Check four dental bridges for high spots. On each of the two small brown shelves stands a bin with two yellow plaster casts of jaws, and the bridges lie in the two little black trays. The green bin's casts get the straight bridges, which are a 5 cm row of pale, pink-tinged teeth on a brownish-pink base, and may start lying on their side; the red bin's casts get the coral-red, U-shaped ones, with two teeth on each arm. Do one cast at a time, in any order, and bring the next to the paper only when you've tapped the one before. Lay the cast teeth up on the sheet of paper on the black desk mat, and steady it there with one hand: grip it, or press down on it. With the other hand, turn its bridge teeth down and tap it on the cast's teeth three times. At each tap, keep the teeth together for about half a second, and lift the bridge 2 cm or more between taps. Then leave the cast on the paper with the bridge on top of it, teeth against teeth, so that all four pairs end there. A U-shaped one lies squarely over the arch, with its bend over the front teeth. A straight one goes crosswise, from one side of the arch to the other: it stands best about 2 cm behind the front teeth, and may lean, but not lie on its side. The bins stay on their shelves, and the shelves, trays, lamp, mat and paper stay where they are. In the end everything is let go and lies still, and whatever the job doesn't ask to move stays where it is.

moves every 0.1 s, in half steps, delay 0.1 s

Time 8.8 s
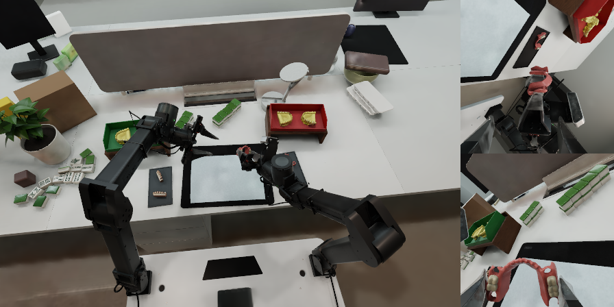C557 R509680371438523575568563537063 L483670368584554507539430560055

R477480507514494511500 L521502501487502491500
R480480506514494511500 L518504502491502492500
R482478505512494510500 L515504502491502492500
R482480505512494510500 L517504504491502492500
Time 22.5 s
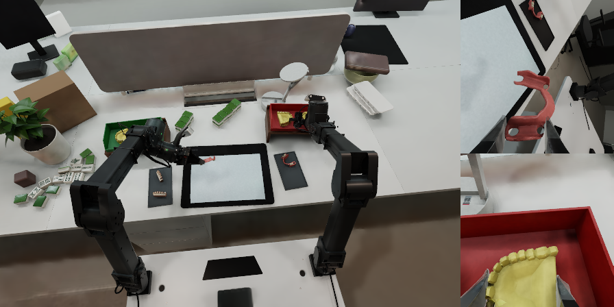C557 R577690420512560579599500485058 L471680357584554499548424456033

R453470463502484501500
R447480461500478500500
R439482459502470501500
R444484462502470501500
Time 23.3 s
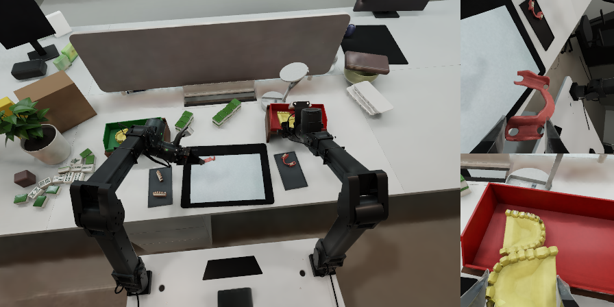C557 R558686406489561579599500514058 L471680357584554499548424456033

R435492461503468502500
R442494465503470502500
R438496463503468502500
R434498458503466499500
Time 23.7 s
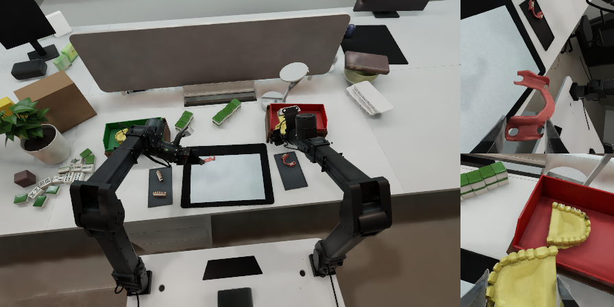C557 R546686398474561575595500532058 L471680357584554499548424456033

R440496464504470500500
R438498460503470502500
R434502458503468502500
R441500462503470502500
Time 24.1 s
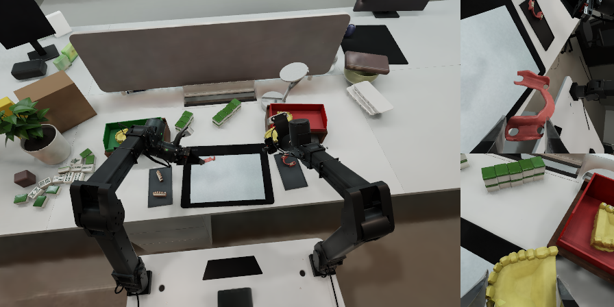C557 R535687391462561569587500549058 L471680357584554499548424456033

R438500463503468502500
R433502460503466502500
R441502462503470502500
R439504459503468502500
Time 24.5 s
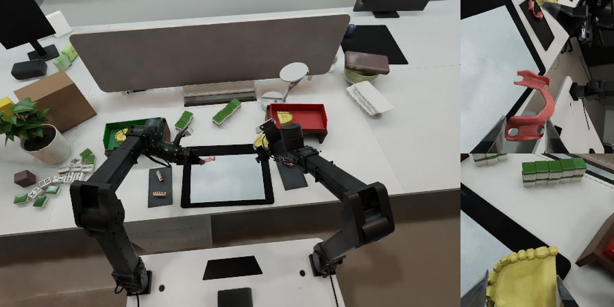C557 R524689384449561561577500564058 L471680357584554499548424456033

R434504458503466502500
R441504462502470504500
R439510459502468504500
R437514457502466504500
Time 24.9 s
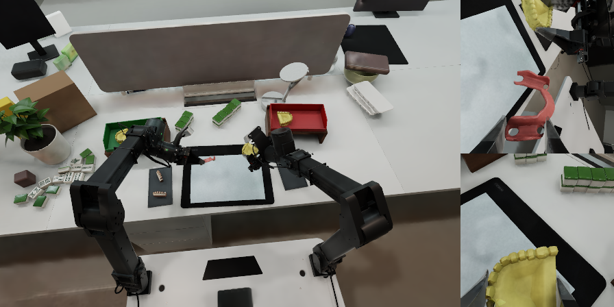C557 R513691376439561551563499577058 L471680357584554499548424456033

R442512461501468503500
R439512459501468503500 L498510496509504501500
R435512456502466504500 L494520491521510501500
R440512460502468504500 L492520495525512502500
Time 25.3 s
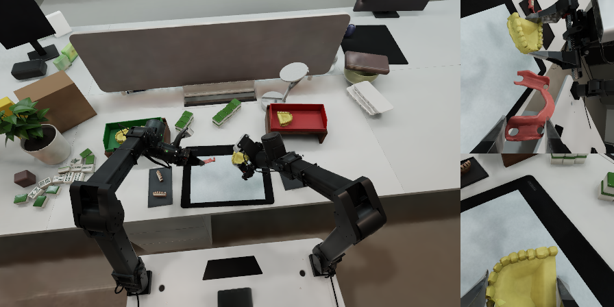C557 R503695369431561538548500588058 L471681356584554499547425454033

R439510461502468504500 L492520497528514501500
R437512462502468504500 L493522496529516502500
R443512463501470506500 L493520496527514503500
R442514461501468506500 L493520496529514502500
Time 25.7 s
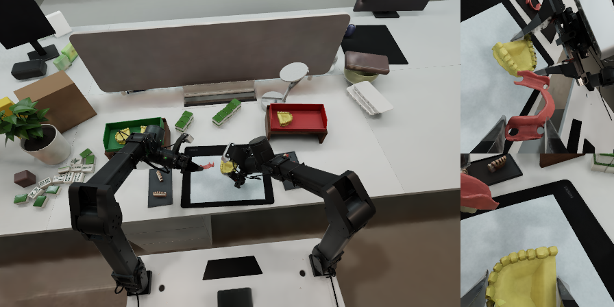C557 R492699362425562525531500595058 L469685354584555500543434439033

R439516459501466506500 L492522495532514502500
R444516462502468504500 L493522496529514502500
R445522460501466506500 L493522496529514502500
R445530460500466504500 L493526496532516502500
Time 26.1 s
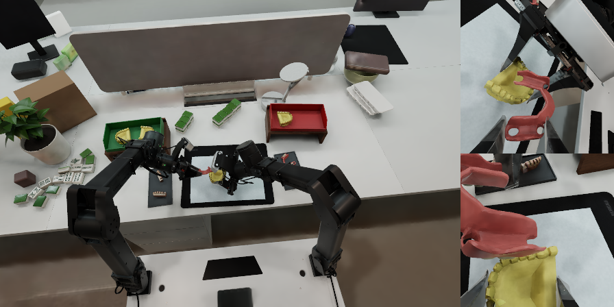C557 R481703355422561511513499599058 L468690352583555502538446425033

R456526465500472504500 L495520497527514503500
R466526471500480504500 L495522497531516503500
R472532477500486504500 L494528494537518502500
R482522484500490504500 L495522497525512502500
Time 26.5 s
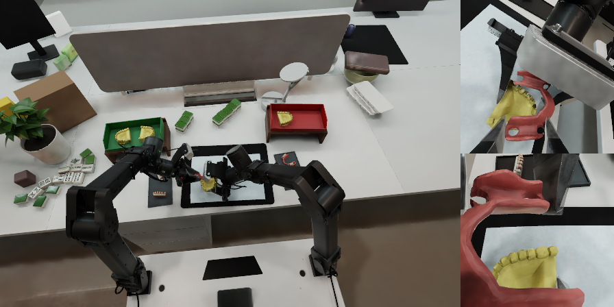C557 R474711350421562500499499600058 L467695350583556504530461413033

R490512489501494506500 L496520500528514501500
R494510494500496507500 L498526496532516502500
R497510493498496503500 L498520496525512502500
R498504492498496503500 L500516500525512502500
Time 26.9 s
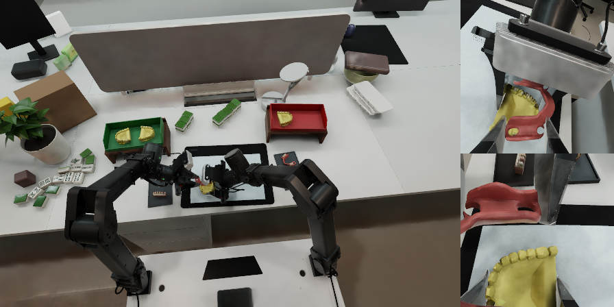C557 R473715350421561499497498600058 L466700348583556506522478405033

R498500492498496503500 L502518501525512502500
R498502492498496503500 L501520498523512501500
R498502492498496503500 L502514501519508500500
R501502491 L503512502516508501500
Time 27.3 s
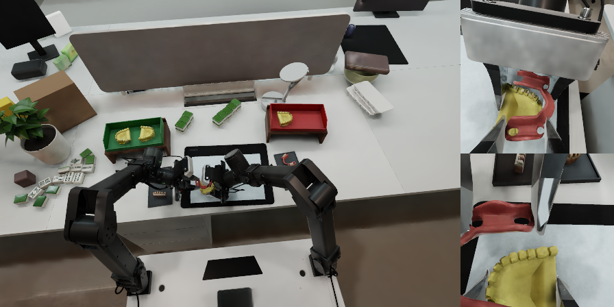C557 R472715350421561499497498600058 L466703348583556508516490402033

R501502491 L506512502516508501500
R501502491 L508514503516510501500
R501502491 L508516503516510501500
R501502491 L506512502512506500500
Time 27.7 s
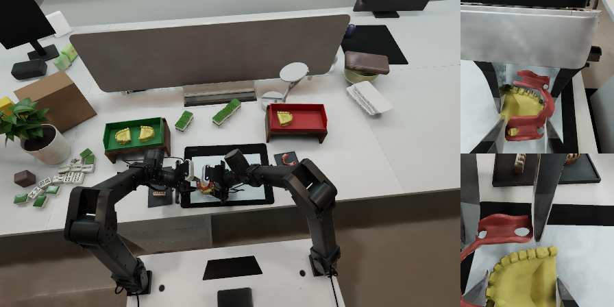C557 R472715350420560499497498600058 L466705348583555509511500401033

R501502491 L503506499
R501502491
R502502494
hold
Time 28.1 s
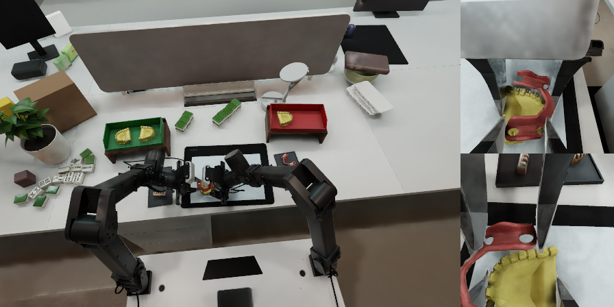C557 R472715349420560498496498600058 L467706348583555509509503400033

hold
hold
hold
hold
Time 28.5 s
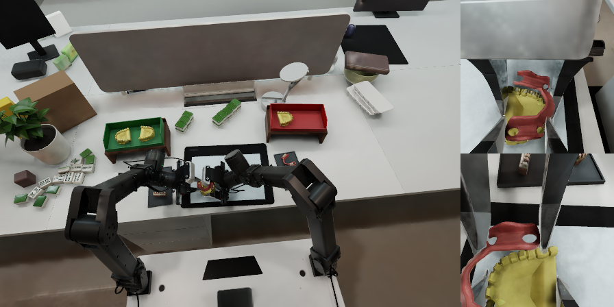C557 R472715349420560497495499600058 L467706348583555509509504400033

hold
R507514500 L501518506499498509500
R515528502 L500536512500498519500
R515526502 L494546510500498514500
R512526503500504493500 L491544506500498507500
R512526503499506490500 L493526503
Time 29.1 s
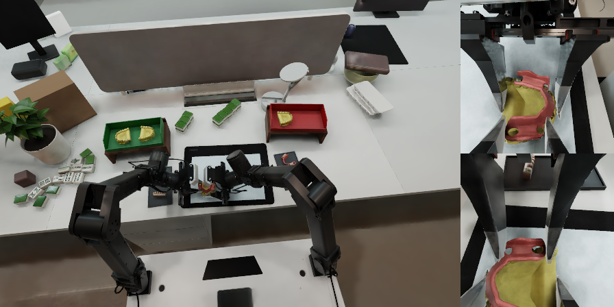C557 R472715348417556495493498600058 L467712349579561510509504400033

R514526504498506489500 L493514503
R512526503498506489500 L493512503
R512526503498506489500 L495512504
R514526504498506489500 L495508504
R514526504498506489500 L497504505
R512526503498506489500 L498482503
R512526503498506489500 L501458503
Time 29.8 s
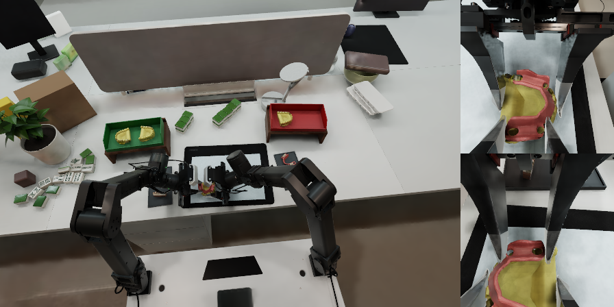C557 R472715348417556495493498600058 L467713349579561510509504400033

R514526504498506489500 L502444501
R512526503498506489500 L501448498
R512526503498506489500 L498502496
R514526504498506489500 L499548497
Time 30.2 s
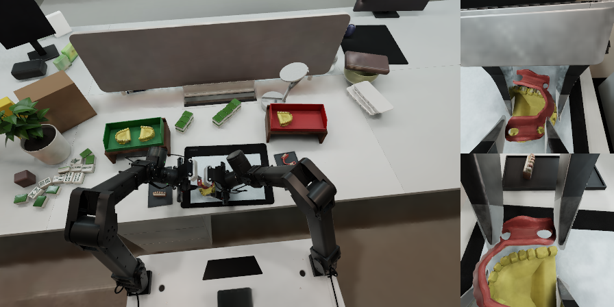C557 R472715348417555495493498600058 L467705350578562511509506401033

R512526503498506489500 L496560500
R512526503498506489500 L492548505
R514526504498506489500 L494522506
R512526503499506490500 L495512504
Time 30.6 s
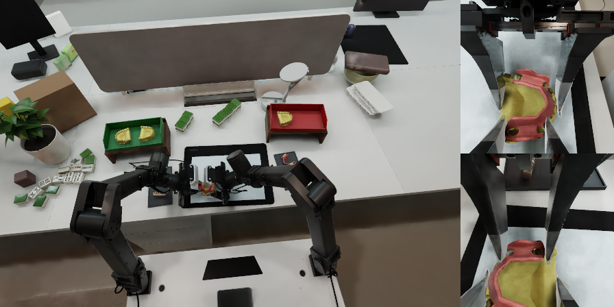C557 R472715349417555495493498600058 L467713349579561509509504400033

R512524503499506490500 L493512503
R514524504498506489500 L493512503
R514526504499506487500 L495508504
R512526503499506487500 L497504505
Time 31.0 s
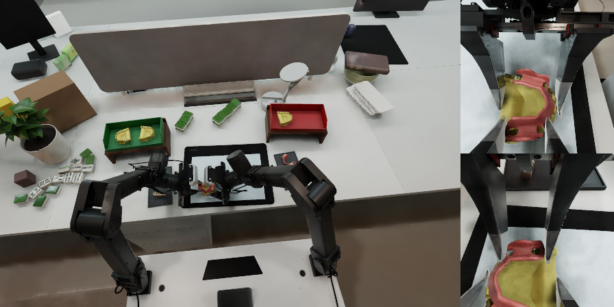C557 R472715349417555495493498600058 L467713349580560509509504400033

R512526503498506489500 L500480504
R512524503498506489500 L500458504
R512524503499506490500 L501444503
R512526503498506489500 L499450497
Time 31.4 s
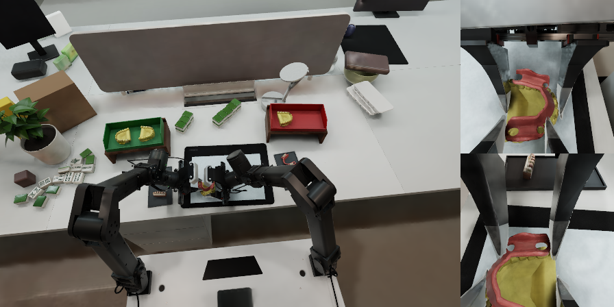C557 R472715349417555495493498600058 L467708350578562510509506401033

R514524504498506489500 L499502494
R512526503498506489500 L499548497
R512526503498506489500 L497560498
R514526504500506488500 L493548503
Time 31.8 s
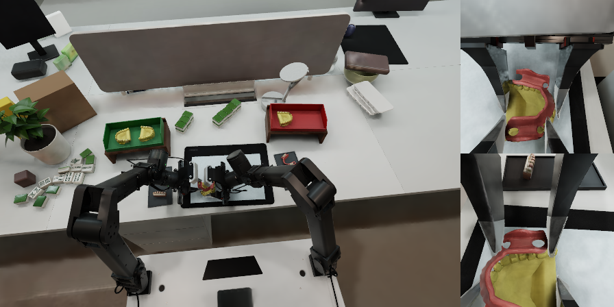C557 R472715349417555495493498600058 L467710349578562509509504400033

R512526503500506488500 L496522507
R512526503498506489500 L495512504
R512524503498506489500 L492512505
R512524503498506489500 L492512505
